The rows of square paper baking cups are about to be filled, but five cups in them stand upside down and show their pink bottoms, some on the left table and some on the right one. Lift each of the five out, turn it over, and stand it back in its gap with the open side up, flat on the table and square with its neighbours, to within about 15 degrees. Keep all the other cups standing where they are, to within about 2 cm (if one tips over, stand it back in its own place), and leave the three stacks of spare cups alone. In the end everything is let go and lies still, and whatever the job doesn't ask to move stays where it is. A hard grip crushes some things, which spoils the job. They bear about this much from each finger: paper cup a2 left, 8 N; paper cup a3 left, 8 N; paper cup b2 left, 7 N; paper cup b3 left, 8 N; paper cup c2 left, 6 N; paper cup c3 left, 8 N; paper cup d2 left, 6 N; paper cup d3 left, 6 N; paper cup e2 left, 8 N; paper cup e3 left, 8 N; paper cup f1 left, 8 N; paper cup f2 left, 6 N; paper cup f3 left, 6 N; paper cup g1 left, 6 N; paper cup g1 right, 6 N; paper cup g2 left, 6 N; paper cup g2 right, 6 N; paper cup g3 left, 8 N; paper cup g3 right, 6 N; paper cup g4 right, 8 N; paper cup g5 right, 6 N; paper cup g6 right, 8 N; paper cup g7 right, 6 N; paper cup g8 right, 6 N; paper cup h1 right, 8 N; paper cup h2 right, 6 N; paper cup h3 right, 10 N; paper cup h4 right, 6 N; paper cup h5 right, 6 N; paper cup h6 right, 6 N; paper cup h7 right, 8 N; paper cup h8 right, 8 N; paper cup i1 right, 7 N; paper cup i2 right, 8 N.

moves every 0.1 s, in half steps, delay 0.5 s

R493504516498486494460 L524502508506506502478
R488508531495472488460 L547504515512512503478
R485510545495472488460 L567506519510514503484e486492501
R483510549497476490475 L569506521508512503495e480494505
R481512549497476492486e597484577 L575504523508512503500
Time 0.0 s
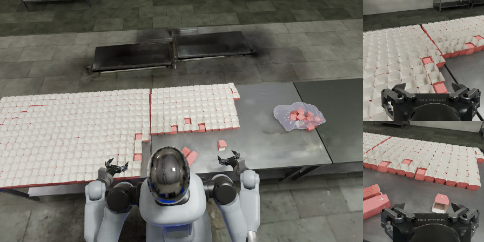C558 R572813382474560576594496535102e581773238 L402810367513557581598503481102e411763219

R490508531498486494494e571474549 L545502515506506500500
R492510530499486492500 L547500515506508500500
R483514537497482492500 L557504520508508503500
R483512549497478490500 L572502525510510503500
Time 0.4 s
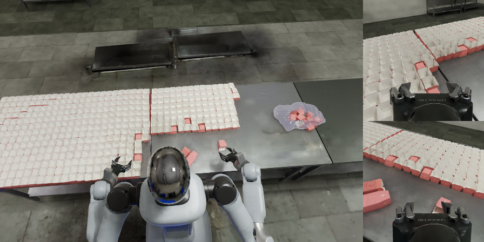C558 R569815388467564569586491549057e593773246 L411811370518553583596507475081e411763219

R490508529496486494500e554472560 L545500515506508500500
R492508530496486494500e554462562 L545500515506508500500
R487514537497482492500 L559504522508508503500
R485514549497478490500 L574506525510510503500
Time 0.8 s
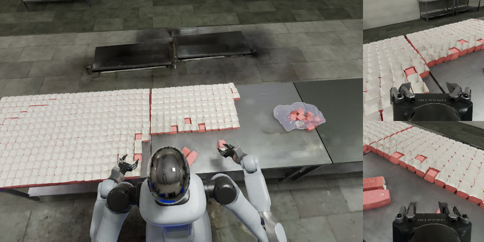C558 R566817397461567563578487561048e608769259 L424812374522549584594510469080e408765221

R490510529498486494500e538464565 L545504515506508500500e487516517
R492508532498486494500e538454567 L543504513504508500500e487518519
R487516537495482492500 L555506522508508503500
R489514549497478488500 L570506525508510503500
